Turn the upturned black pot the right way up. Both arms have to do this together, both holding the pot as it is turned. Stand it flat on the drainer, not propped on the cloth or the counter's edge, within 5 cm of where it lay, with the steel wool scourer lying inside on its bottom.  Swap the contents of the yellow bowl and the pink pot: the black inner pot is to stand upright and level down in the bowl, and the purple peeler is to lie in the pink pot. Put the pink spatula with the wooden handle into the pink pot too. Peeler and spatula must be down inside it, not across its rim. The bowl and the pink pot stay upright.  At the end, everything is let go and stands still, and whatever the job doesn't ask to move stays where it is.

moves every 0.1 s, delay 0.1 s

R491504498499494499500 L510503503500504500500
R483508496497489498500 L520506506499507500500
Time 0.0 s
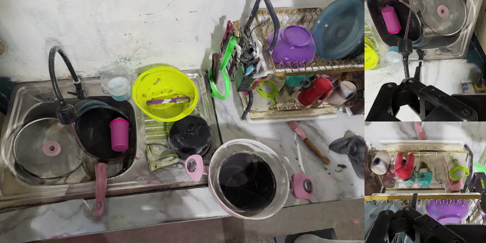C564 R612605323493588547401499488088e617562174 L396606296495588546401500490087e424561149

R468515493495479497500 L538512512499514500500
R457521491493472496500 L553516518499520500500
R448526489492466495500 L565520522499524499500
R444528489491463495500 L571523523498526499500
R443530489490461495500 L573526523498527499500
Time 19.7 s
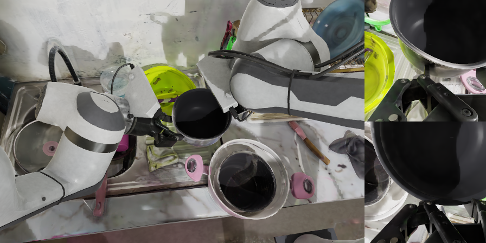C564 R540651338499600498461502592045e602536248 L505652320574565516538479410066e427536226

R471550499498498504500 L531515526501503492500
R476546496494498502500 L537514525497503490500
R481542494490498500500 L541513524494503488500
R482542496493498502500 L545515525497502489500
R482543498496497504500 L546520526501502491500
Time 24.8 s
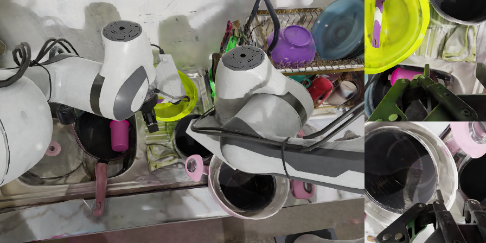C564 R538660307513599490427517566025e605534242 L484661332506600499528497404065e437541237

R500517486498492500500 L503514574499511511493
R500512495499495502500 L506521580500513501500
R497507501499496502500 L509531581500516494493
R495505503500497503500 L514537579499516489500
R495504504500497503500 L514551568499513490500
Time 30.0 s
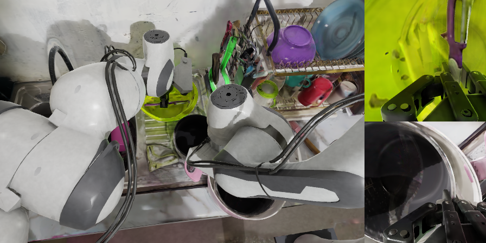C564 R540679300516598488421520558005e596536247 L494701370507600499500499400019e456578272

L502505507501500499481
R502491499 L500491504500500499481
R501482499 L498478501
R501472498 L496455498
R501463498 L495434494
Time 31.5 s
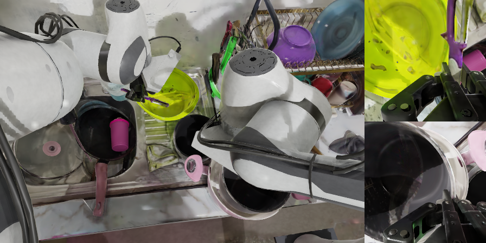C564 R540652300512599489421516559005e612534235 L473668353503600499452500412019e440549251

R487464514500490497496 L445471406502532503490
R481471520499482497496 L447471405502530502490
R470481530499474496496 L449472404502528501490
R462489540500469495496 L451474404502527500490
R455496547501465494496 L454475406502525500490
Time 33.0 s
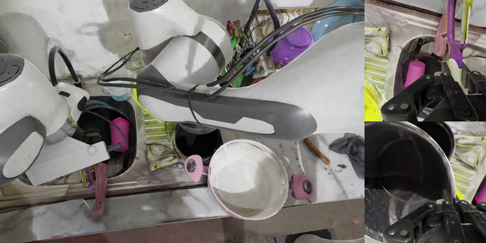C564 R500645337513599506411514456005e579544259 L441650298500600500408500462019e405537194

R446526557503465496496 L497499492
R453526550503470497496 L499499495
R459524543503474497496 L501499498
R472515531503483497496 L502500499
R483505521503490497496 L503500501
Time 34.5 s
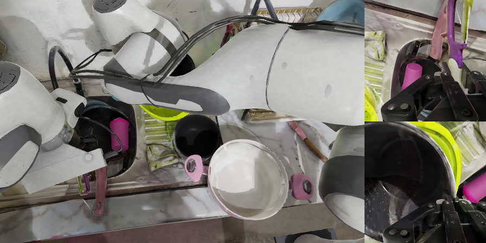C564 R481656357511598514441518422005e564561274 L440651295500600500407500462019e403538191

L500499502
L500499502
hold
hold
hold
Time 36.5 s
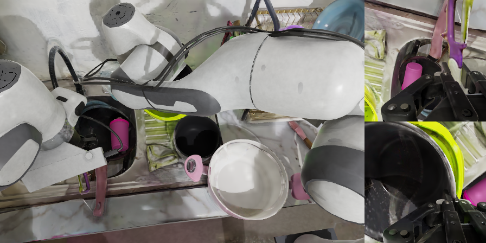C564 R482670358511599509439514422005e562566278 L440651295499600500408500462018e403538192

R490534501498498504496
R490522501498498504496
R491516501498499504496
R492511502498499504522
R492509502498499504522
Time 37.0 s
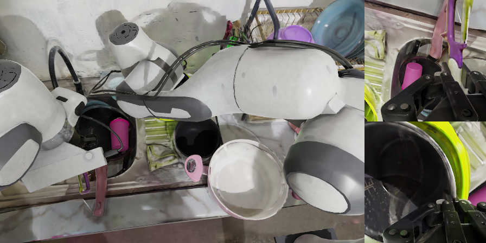C564 R481681358510599508439513422005e559571281 L440651295499600500408500462018e403538192

R493507502498499503521
R494508501498499503511
R494498499498499503500
R494486498498499503500
R498466495
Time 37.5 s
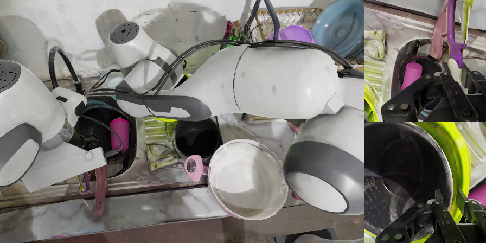C564 R480681358509599508439511422027e560570281 L440651295499600500408500462018e403538192

R504449491
R526449478498502501505
R546455468497505501500
R566473458496507501508
R578486452496509501500
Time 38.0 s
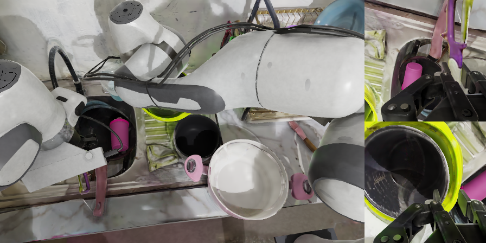C564 R483666357506599508437510423032e565562277 L440651295499600500408500462018e403538192

R582494450497510502508 L511500499
R583496449497510502505 L521500499
R583496448498511503508 L541500498500500501490
R582494449498511503505 L557501498
R581493450499511504508 L571502498500498501490
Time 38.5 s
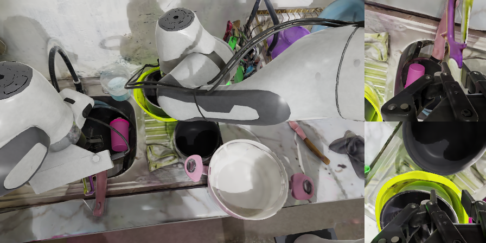C564 R508663343506600503430507429042e581546265 L445650294498600501407499464018e404537193

R580493451499511504505 L578504499
R579493452500511504508 L581505500500497501490
R578493454500511504500 L582505501499497501490
R578493458500511504508 L583506501499497501490
R579494462500511505500 L583506501499497501490
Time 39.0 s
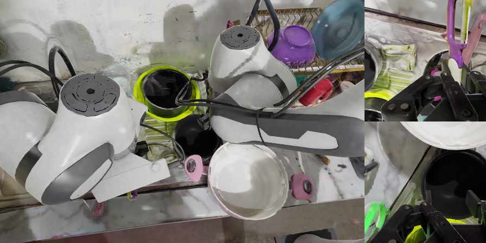C564 R535662329505600500422504437053e598537249 L471650292495600503407496464018e412535201

R579495468500510505506 L584506501499497501490
R579496473500508505500 L584507500498497501490
R579497480500505505500 L584507500498497501490
R578498485501502504500 L583507499498497502490
R577499493502500503500 L581507499497497503490
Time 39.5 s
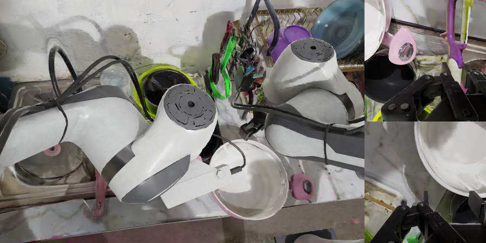C564 R567661321502600498415500447060e613534233 L503651290493600505407495464018e427535215

R577500498502499502500 L580506500498497503490
R577501504502499502500 L579508502499497504490
R576502508 L579510502499497504490
R576503511 L577521502499497505490
R575504512 L575530503499497505490
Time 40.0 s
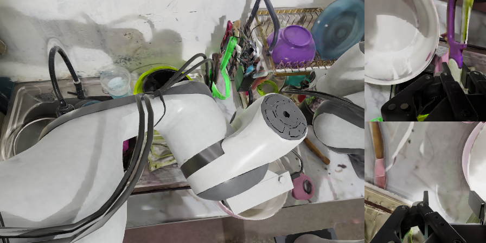C564 R594661322500600498415499448060e620535225 L529651288491599505407493463018e441539227

R574505513 L563548504499498504490
R574506514 L553561505499498503490
R570518516 L536572506499498502490
R567530517 L526578507
R552548515500498497500 L518575507
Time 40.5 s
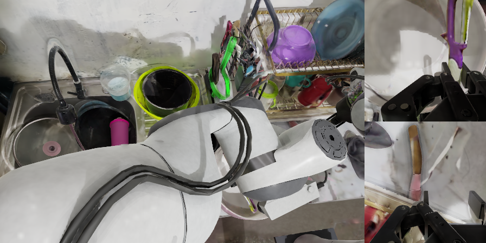C564 R620663326497600500415498448060e621535226 L547669287486599504408489463018e459551238

R539561512499498497500 L514570507
R523561509499499497500 L511557506
R512557507 L510547506
R506539505 L508538505
R503523505 L507534505
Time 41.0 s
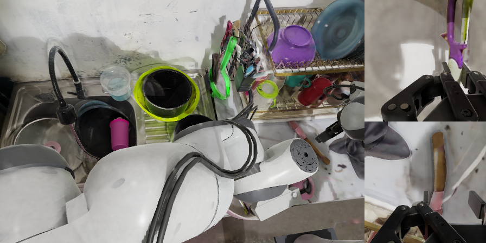C564 R632681328499600500415499448060e618535245 L550692288486599503408488463018e468561246

R503509505 L505523504501498499515
R503501506 L505514504501498499515
R502499505 L504507504501498499515
R502499504 L504504504501498499508
R501500503 L503504503
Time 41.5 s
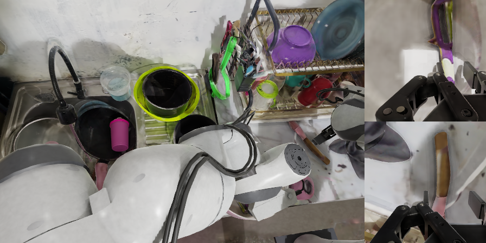C564 R632685329500600499415500447060e616536252 L551698288486599503408488463034e471565247

L502505502
L502505502
L501504501
L501503501
hold
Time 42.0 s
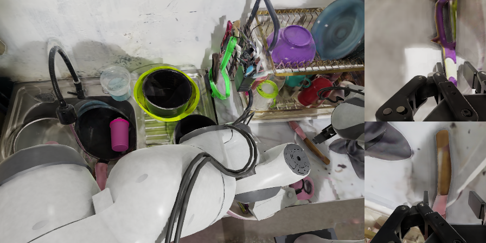C564 R632685329500600500415500447060e616536252 L552699289487599503408489462034e471566247

hold
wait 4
R499508500500499500500 L501485499
R498517499 L503471498
R497526499500498500500 L505446497
R497533497499497499500 L505425494
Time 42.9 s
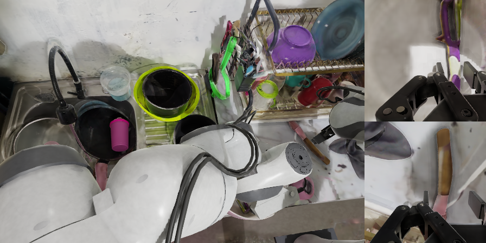C564 R632687330499600501415499447060e614537255 L554697290488599504408490461034e471565247

R498533497499497499500 L501409491
R498530497499498498500 L495401488
R499526499 L466420489497503500500
R501524500 L439441491496507499500
R502516501 L413468493496509499500
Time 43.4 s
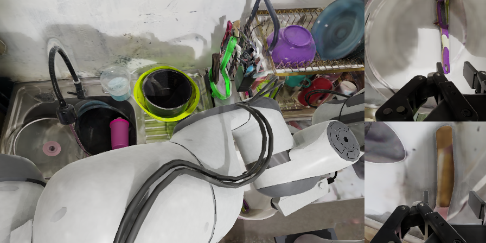C564 R631698329500600500416500445060e609540266 L554667291488599508408492461034e462554240

R503510500 L395485494496509499500
R502504501499500501460 L390493494496510498500
R500500501500500501460 L390494492497510497500
R499499501500500501460 L392493491498510496500
R498499500500500501460 L394491490499510496500
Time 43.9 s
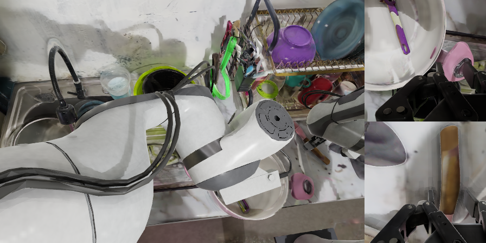C564 R632701329501600500417501445042e608542271 L522661295488599507405491471034e443541230

R498499499500500501463 L395491489499510495500
R498499499500500501473 L396491489499510495500
R505498491500500501476 L398492490499510495500
R512497483500500501476 L400492491500510495500
R519496473500500501476 L402493491500511495500
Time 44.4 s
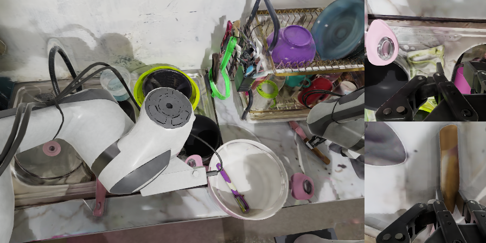C564 R632701329500600500417500445024e609542270 L485659298491599507402493481034e424535215

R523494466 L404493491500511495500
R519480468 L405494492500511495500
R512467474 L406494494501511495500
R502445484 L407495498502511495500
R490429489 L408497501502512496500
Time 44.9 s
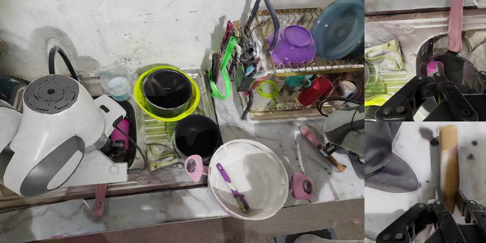C564 R642697321502600498417501444024e614540262 L449657301496600507400497492034e411535201

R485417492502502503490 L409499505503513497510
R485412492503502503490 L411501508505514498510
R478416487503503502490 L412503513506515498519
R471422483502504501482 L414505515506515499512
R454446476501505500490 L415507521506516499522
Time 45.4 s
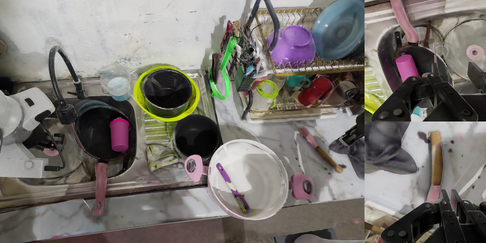C564 R638670320499600499418498443008e622535229 L414657306501599512400501505050e404537195

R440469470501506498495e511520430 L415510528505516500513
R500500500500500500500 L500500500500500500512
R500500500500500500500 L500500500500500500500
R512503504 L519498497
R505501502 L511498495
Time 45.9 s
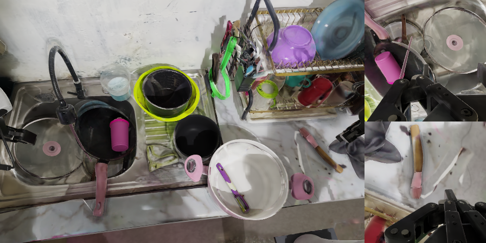C564 R629659318497600500416497445000e624539212 L395658312503599517401500514068e402536198

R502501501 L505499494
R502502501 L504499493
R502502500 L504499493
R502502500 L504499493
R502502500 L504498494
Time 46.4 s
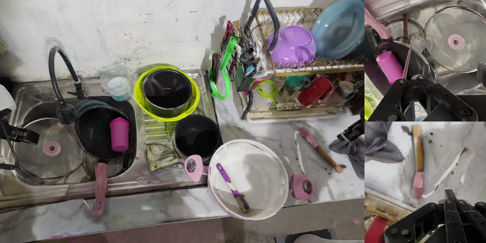C564 R629659318497600501417498445000e624539212 L397658312502599516401500514068e403536198

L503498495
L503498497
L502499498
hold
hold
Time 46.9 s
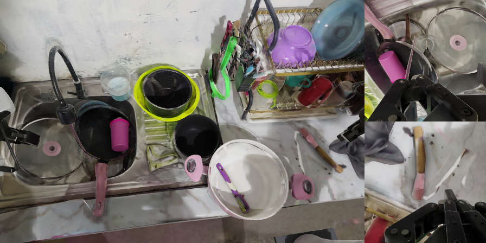C564 R630659318498600499417498445000e625538213 L398658310504598517401501513068e403537196

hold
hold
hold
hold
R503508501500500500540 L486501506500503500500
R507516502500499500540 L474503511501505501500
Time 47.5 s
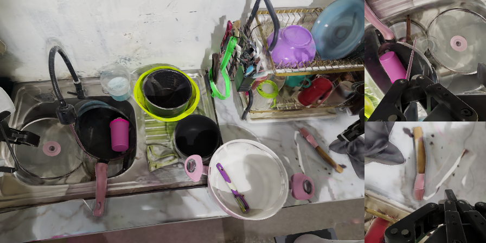C564 R630659318498600499416498445001e625538214 L398658310504599517401502514068e403537197

R514530504500499500540 L455508525502509501511
R519541507501498499536 L441514537503512501511
R522554508501497499527 L440521553502518502511
R523562507501496499517 L444526561501521504500
R517548505500496499508 L458522554500518507500
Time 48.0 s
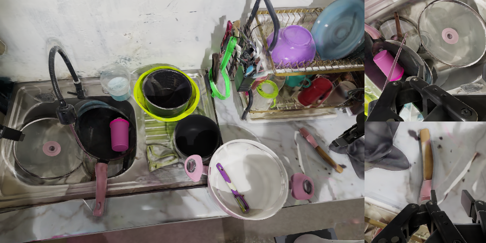C564 R635670320499600500416499446045e625536224 L384660317512597520404507527081e402536207

R513547503500497499500 L464523557498520511500
R506531504 L473518547498517511500
R506536505 L472522554497522510500
R505535504 L472527565497527509500
R505537503 L473533578496532509500
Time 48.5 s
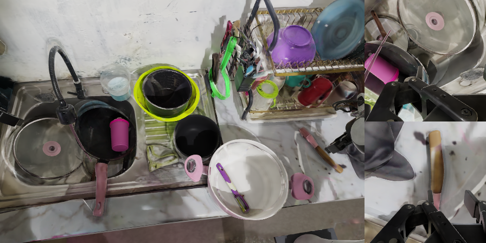C564 R639684320500600499417499445049e621535243 L377666335514597519413503549082e414539236

R506528502 L474542585495534509500
R506518501 L476548588494535508500
R507509502 L479556581494532507500
R505503503 L481560574495529506500
R504501503503499501500 L485561555496519505500
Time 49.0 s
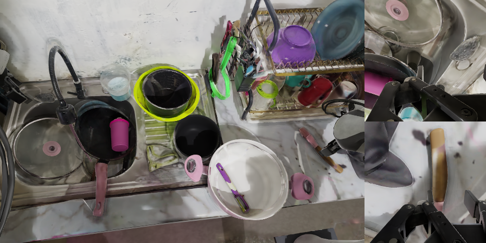C564 R639692320500600497417499444049e616537255 L374677363514598511440500580082e421556265

R503500502503499501500 L488559540497511503500
R503501501 L489543523498506503500
R502501499 L490526513498503502500
R501501498 L490512507
R500501497 L491505504
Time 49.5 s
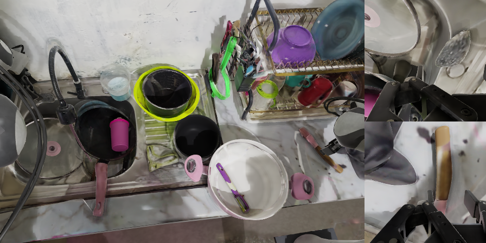C564 R640692321500600500418500443049e616537256 L373693375513599507451501587082e419572279

R499501497 L492504502
R499501498 L492506500
L493507499
L495507499
L497504499
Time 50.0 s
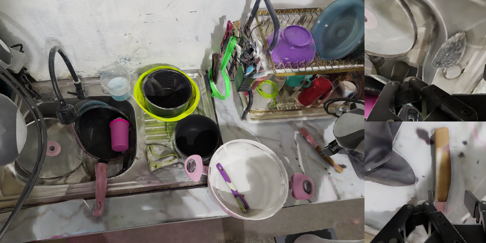C564 R640692321500600500418500443049e616537256 L372693376513599506451501587082e418573280

L498501500
L499499500
L499498499
L499499498
L499499498
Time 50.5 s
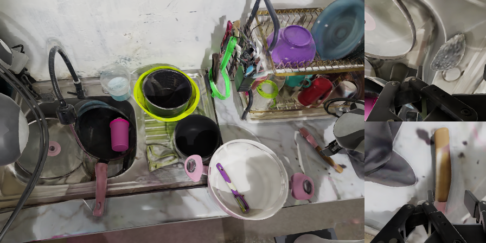C564 R640692321500600500418500443049e616537256 L371694376513599506451501587082e418574280

L499499498
L500499498
hold
hold
hold
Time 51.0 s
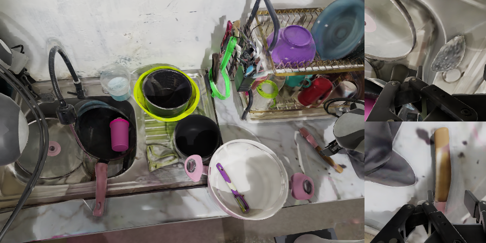C564 R640692321500600500418500443049e615537256 L371694376512599506452501588082e418574280

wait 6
R500502500
R500505500
R500506500
R502509499
R502511499
R503510499
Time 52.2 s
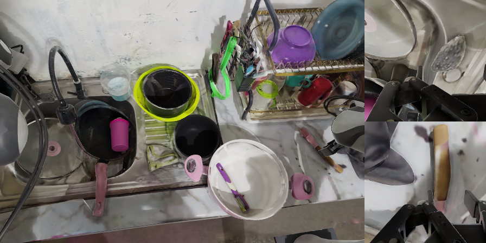C564 R639693321498600501417499444049e615537257 L371694375512599506452501588082e418574280

R503511499
R504511500
R504509500
R504510501
R504511502
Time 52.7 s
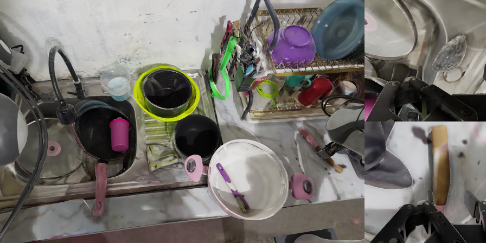C564 R639696320499600501417499444049e613538261 L371694375512599506451501587082e418574280

R504509503
R504510503
R504511504
R504509504
R504509504
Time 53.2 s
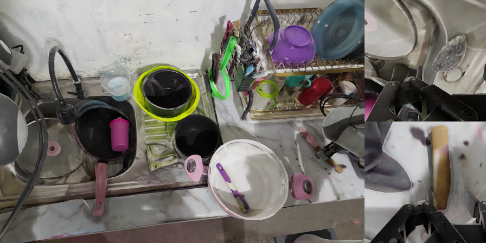C564 R639699320499600501417499444049e611540264 L371694375512599506451501587082e418574280

R504508504
R503508504
R503509504
R503509504
R503509504
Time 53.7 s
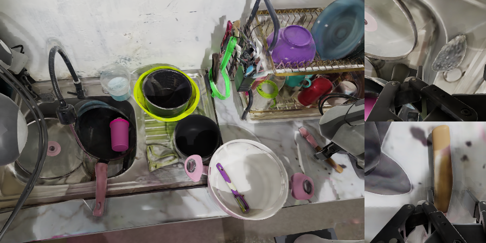C564 R639701320499600501417499444049e611541267 L371694375512599506451501587082e418574280

R503509504
R503509504
R503509504
R502509504
R502509504
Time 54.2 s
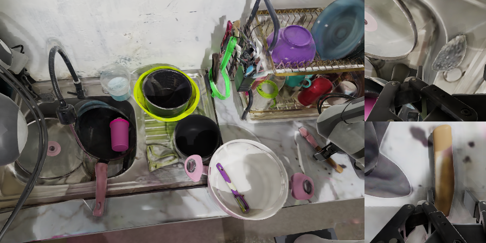C564 R640703320499600501417500444049e610542270 L371694375512599506452501587082e418574280

R502509504
R500500500500500500500
hold
hold
hold
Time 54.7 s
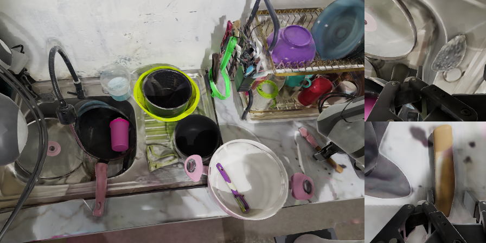C564 R640703320498600501417499444049e611542270 L371694375512599506452501587082e418574280

R500499500
R500498500
R500498500500500500460
R499498500500500500460
R499498500500500500460
R499500499499500500464
R498497497499500500475
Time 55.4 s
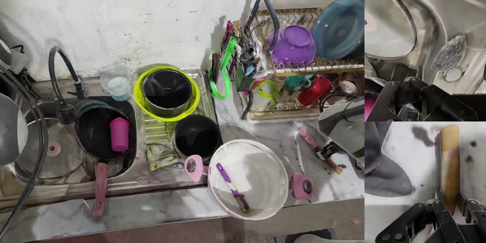C564 R640702320499600502417500444025e611542270 L371694375512599506452501587082e418574280

R497498497499500500476
R497498497499500500476
R496498498499500501476
R496498498
R496498498
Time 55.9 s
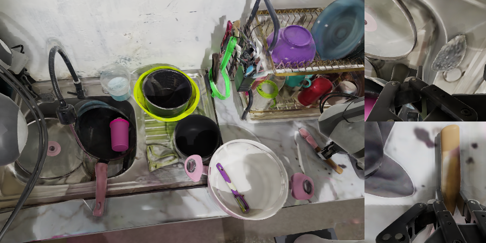C564 R641702320499600502418500443025e611542269 L371694375512599506452501587082e418574280

R496498498
R495498498
R495498498
R496498499
R498499500
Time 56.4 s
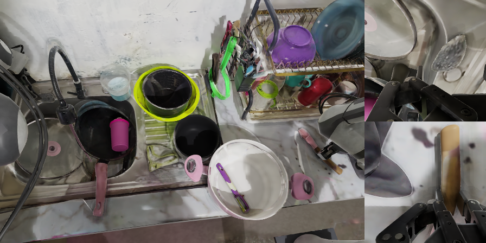C564 R640702320499600501418499443025e611542269 L371694375512599506452501587082e418574280

hold
R500491500
R501483500
R500467500
R498453501
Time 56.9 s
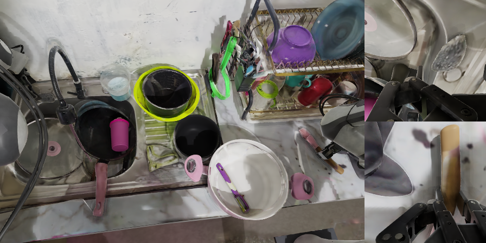C564 R640699320499600499418499443025e612540265 L371694375512599506452501587082e418574280

R495449500e539483419
R494448500503502502490e537487418
R494461501504502503490
R496476502503502502490
R499489501
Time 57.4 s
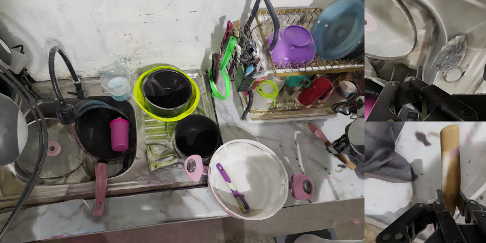C564 R639685320499600500418499443025e621535244 L371694375512599506452501587082e418574280

R502497501
R504500502
R506500503
R506500503
R505500503
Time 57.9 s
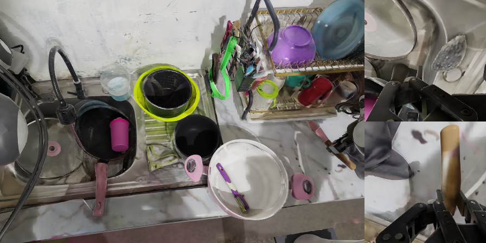C564 R638683319498600501417499444025e623535239 L371694375512599506452501587082e418574280

R504500503
R504500503
R503500503
R502501502
hold
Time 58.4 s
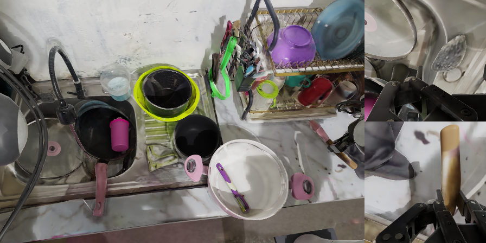C564 R639683320499600501417499444025e622535240 L371694375512599506452501587082e418574280

hold
hold
hold
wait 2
R499485500 L501510501
R498472499 L502521503501500499500
